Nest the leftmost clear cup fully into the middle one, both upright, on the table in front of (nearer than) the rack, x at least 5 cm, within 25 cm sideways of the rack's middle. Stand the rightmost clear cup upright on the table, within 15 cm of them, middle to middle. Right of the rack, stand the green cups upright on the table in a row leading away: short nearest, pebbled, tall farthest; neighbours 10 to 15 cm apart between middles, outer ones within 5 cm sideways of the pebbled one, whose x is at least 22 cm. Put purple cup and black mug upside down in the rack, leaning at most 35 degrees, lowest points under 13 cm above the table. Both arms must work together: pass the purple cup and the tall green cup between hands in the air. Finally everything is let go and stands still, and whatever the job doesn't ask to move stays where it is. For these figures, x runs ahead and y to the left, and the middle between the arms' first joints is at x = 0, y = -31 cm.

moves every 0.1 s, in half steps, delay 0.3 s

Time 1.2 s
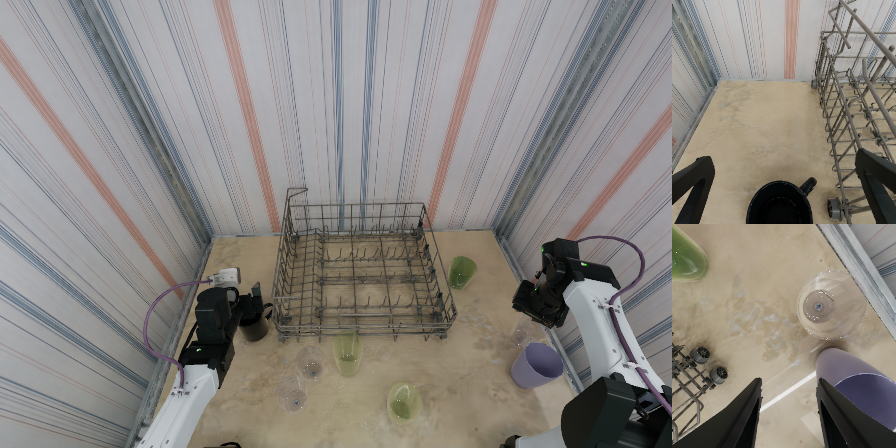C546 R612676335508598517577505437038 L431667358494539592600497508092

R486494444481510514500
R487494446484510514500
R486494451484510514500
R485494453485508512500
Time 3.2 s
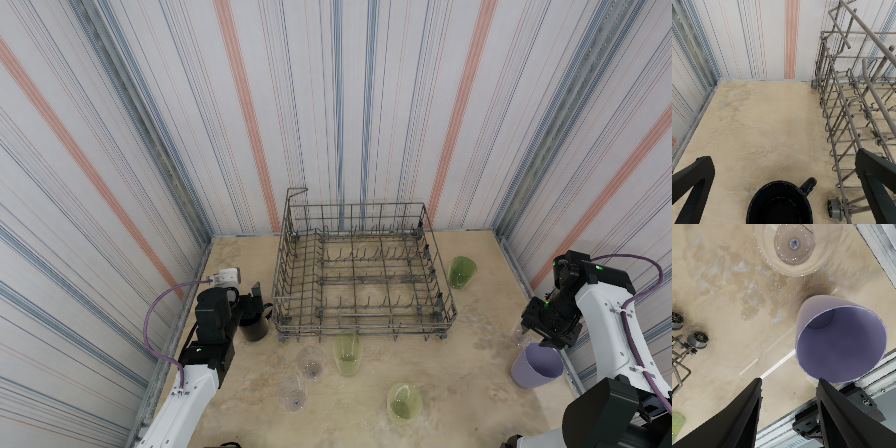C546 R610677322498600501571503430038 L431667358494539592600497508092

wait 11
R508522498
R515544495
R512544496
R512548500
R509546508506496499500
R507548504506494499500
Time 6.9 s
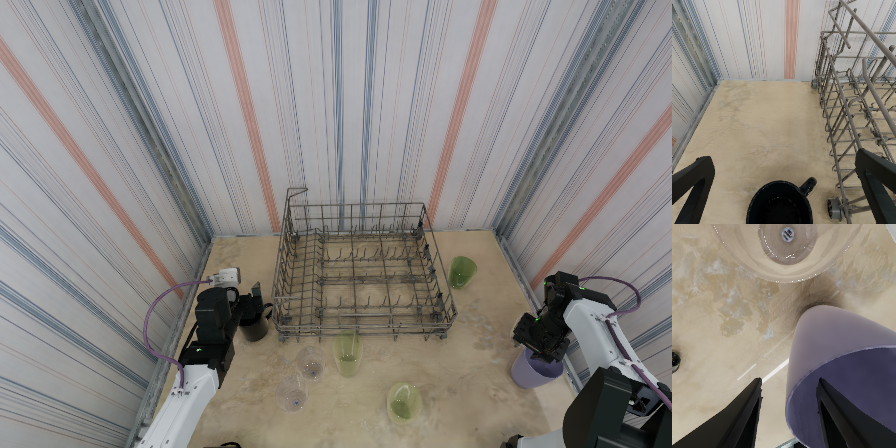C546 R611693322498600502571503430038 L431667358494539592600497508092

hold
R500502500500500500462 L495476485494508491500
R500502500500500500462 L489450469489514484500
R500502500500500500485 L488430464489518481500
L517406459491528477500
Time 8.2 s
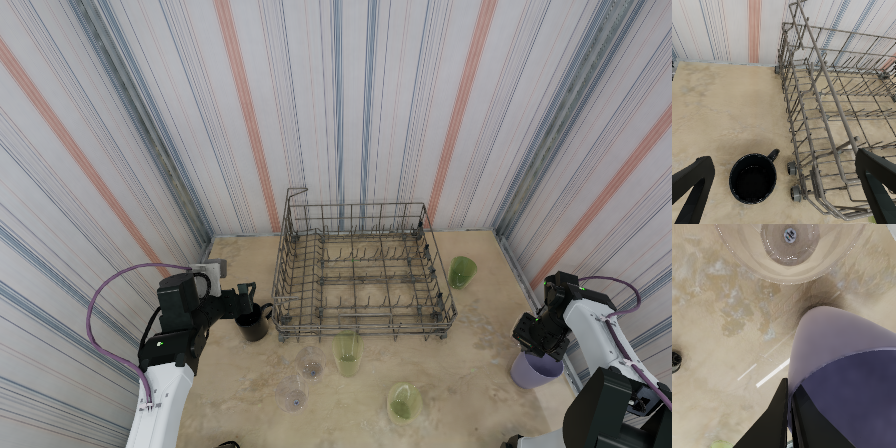C546 R611693322498600502571503430004 L436651348523552583596477488092

R499472497 L570456454489538481500
R499442497 L576460449484542478500
R500440500 L565464458486536481500
R483422496507496500497 L567462455489538481500
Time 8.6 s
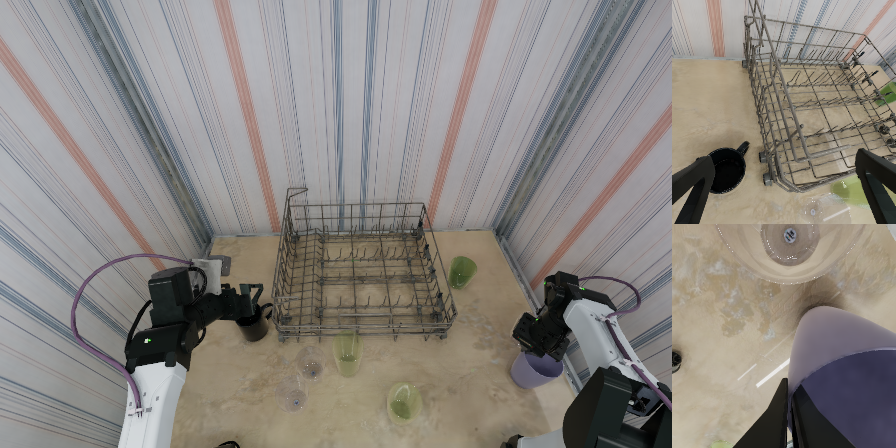C546 R611693322498600502571503430004 L444645342540554574591467476092

R465418485513492501497 L569466452487538480500
R454408480518490502497 L569462452488538478500
R443400485529484499497 L578454445486542474500
R434404491536478499497 L584450440483546470500
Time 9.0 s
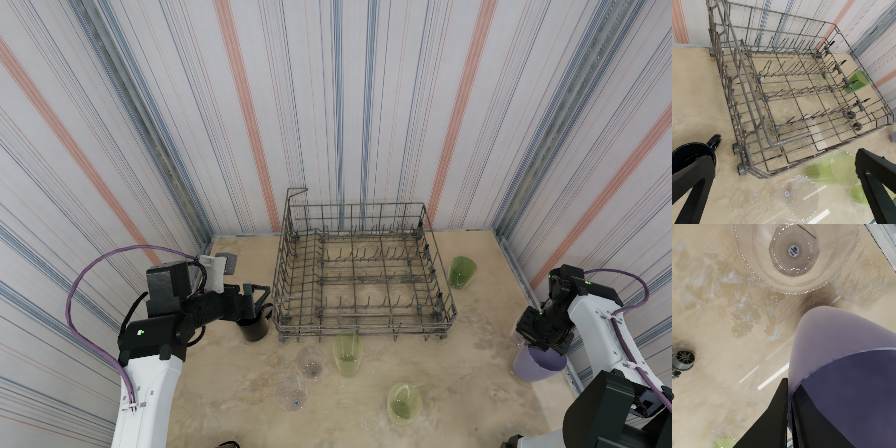C546 R611687323498600506572505430004 L451641338552555565585459468092

R433416493540474497497 L587448435478548467500
R437426495543472496497 L586448429475548465500
R444440498542470494497 L582450427472546463500
R449446505543468492497 L578450426468544461500
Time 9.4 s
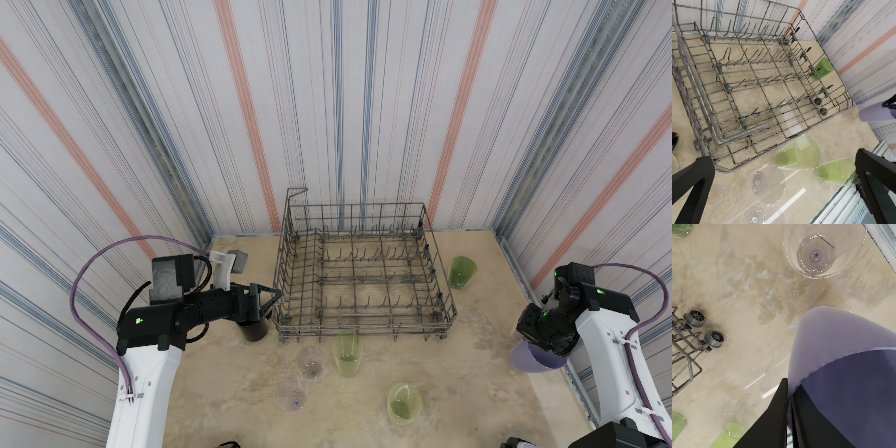C546 R603672322499596527578518440004 L462635332570553548572445457092

R456444517548468488497 L572450428464540460500
R458438525551468487497 L569450430461538461500
R458434528554468487497 L562454433457532463500
R459432531555468485497 L556456434452528464500
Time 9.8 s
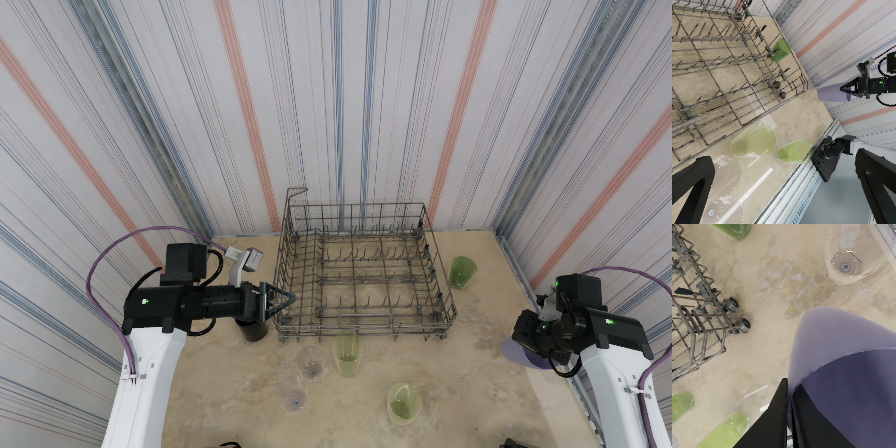C546 R596667319497591541585524454004 L471631326582548530557431455092

R460432529556466486497 L548460440447522468500
R460428529557466485497 L543464444443516471500
R457424530559466486497 L543472452445510474500
R452420531561466487497 L547478456450506478500
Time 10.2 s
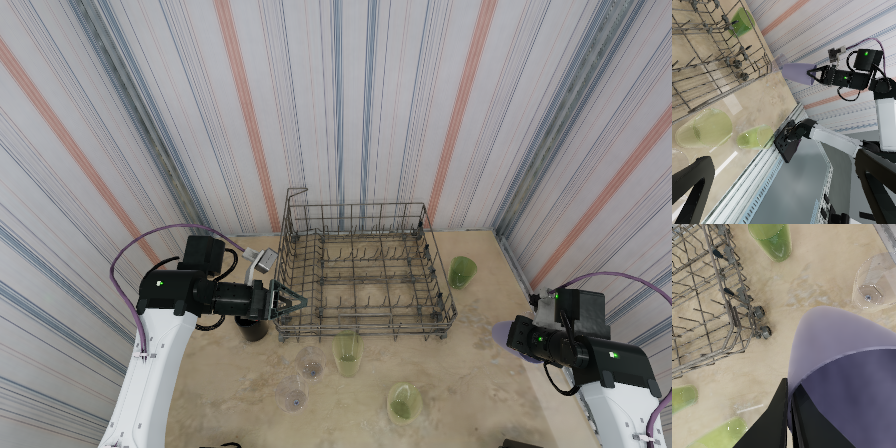C546 R589661320494579560593526474004 L480627319591541508541416465092

R448420529562466488497 L538480467464504482500
R448416526563466491497 L522480476478502486500
R443414523564464493497 L511472483493502486500
R438410522565464494497 L507472481497504486500
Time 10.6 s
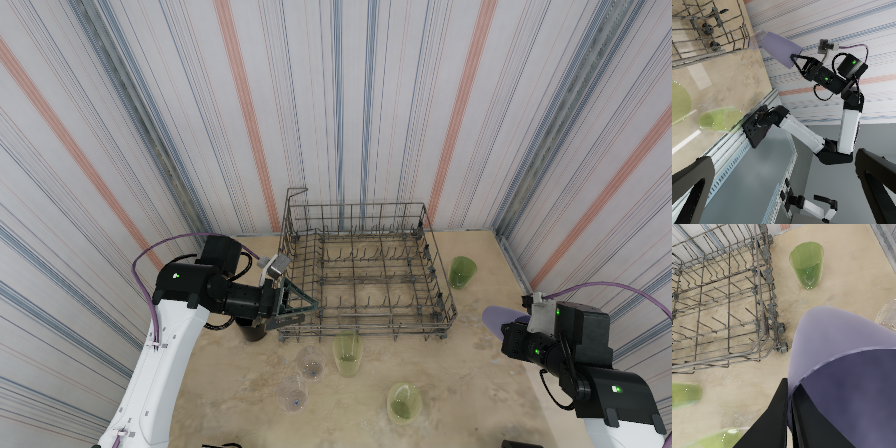C546 R584657321489567573597525492004 L485628315593537498536408483092

R430412520563460498497 L507474481499504487500
R426414515563458502497 L506474480499506487500
R423412510561458506497 L506478483500504488500
R419412505560456510497 L504486486500504493500
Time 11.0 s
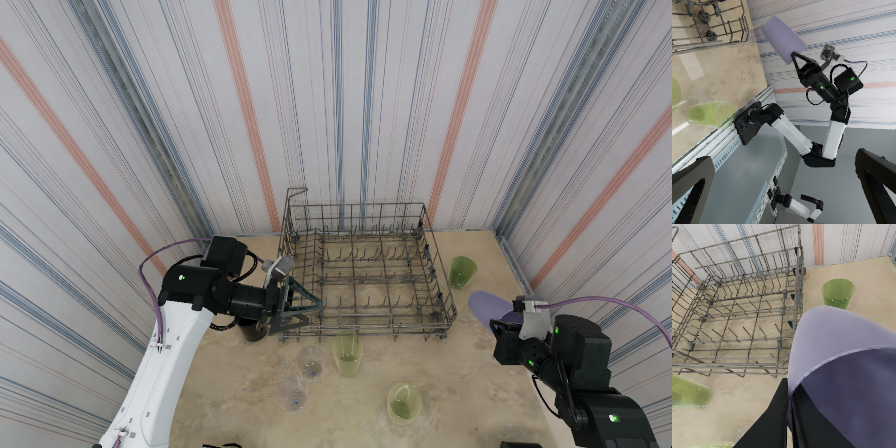C546 R576653322476551583597522514004 L486628315593536498535407487092

R413412499559454512497 L503492492
R413412494558454513497 L501498498
R410412488557452515497
R414410483557452518497
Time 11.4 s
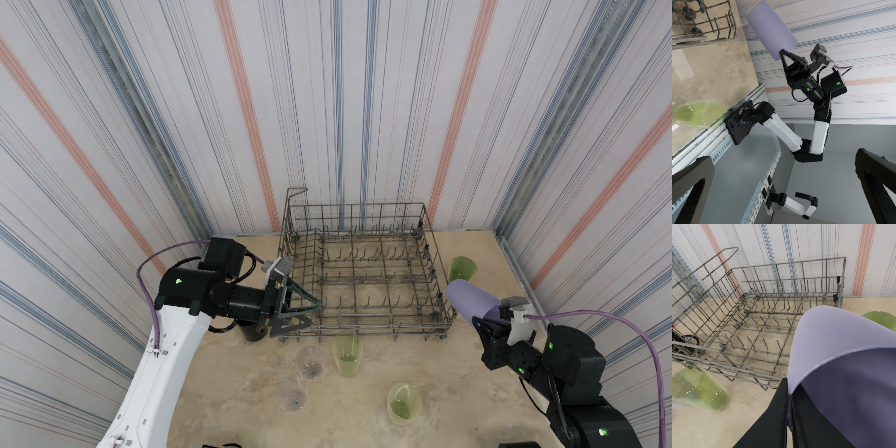C546 R565650323458534584591521536004 L487625313595531496530406486092

R415412477556452520497
R415410469555450521497
R413410461555450521497
R415412458554450523497
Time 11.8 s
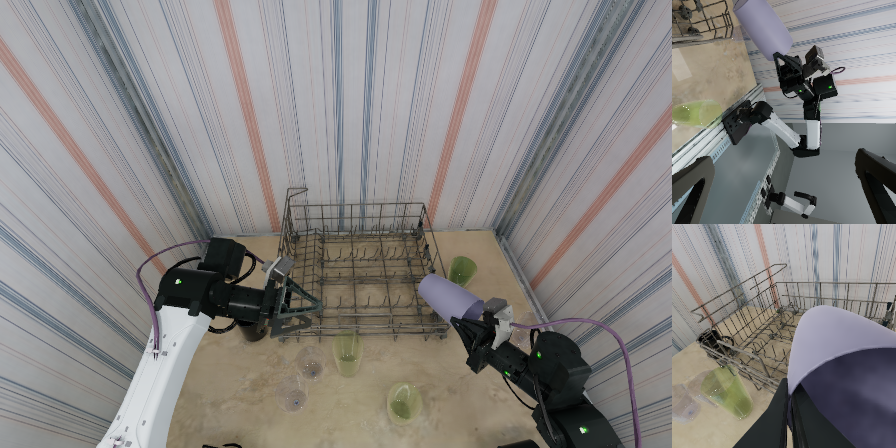C546 R551648321436517575577518561004 L487624313595531496530406486092

R418420454550450525497
R421422452548450526497
R424422444547450527497
R427418436548450529497
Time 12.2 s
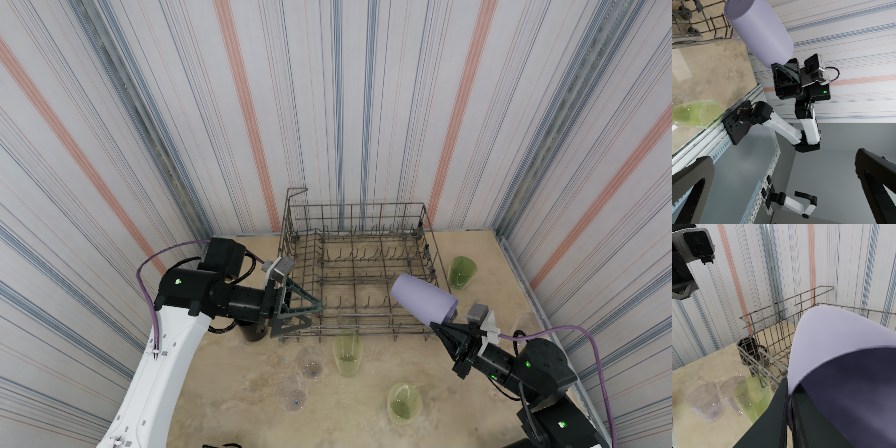C546 R540646318421504561561512579004 L487624313595531496530406486092

R434420432545452529497
R445422434544458528497
R458426440539464528497
R475432453530476524497
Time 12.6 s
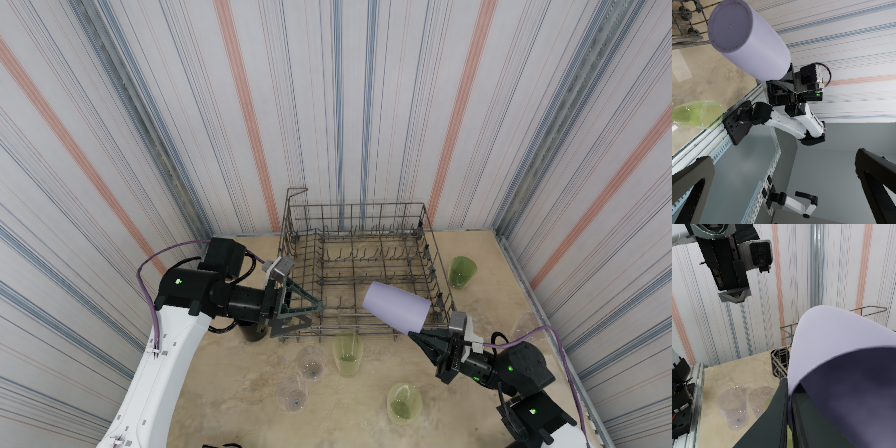C546 R528645312408491539539505592004 L487625313595531496530406486092

R482436458526480522497
R485442460525482521497
R482454462520482517497
R484460466515484517497
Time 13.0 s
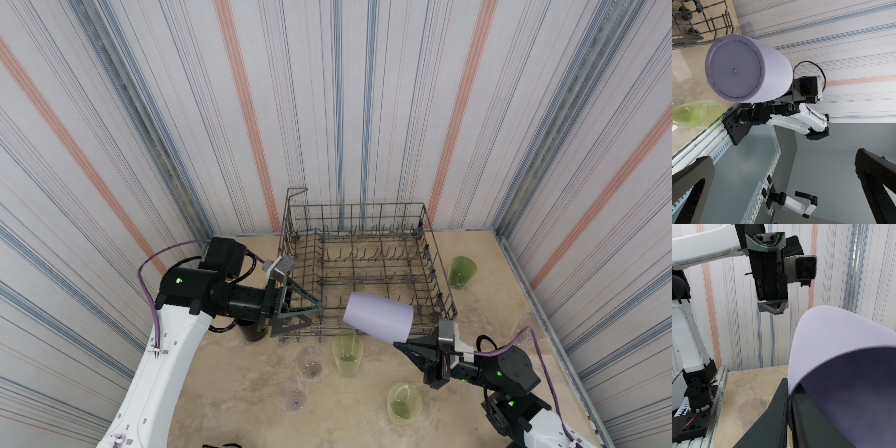C546 R522642307405482525526498597004 L487624313595531496530406485092

R487458468515486517497
R489458469515488517497
R488460471514488516497
R490460472512488515497
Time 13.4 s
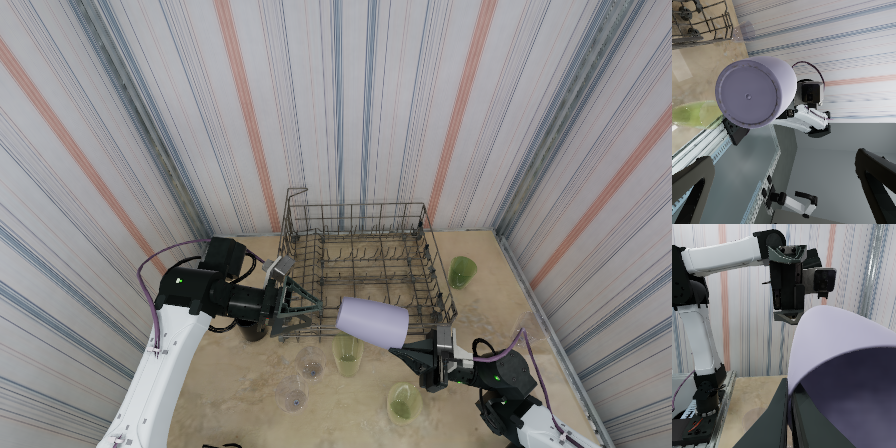C546 R519641304404478517519494598004 L487624313595531496530406486092

R493462477510490514497
R497464482509492513497
R501466484507494512497
R500468486506496509497
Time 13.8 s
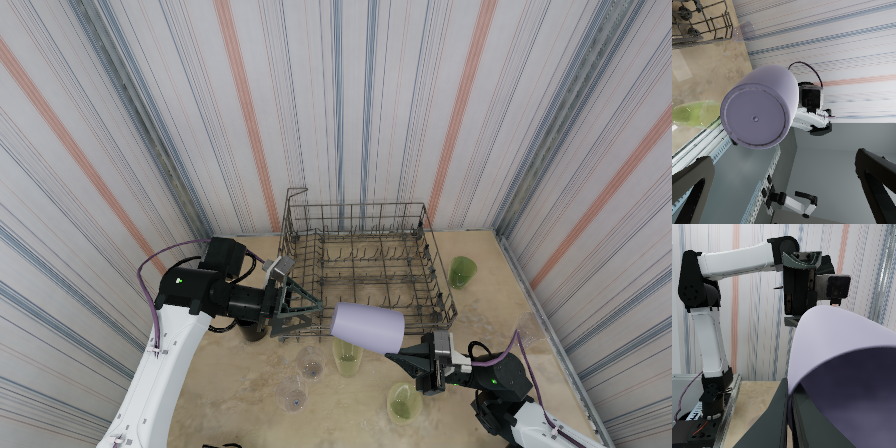C546 R517640301404475512514491599004 L487625313595531496530406486092

R501468487506496509497
R501470487506496509497
R500470488506496509497
R501474491505498508497
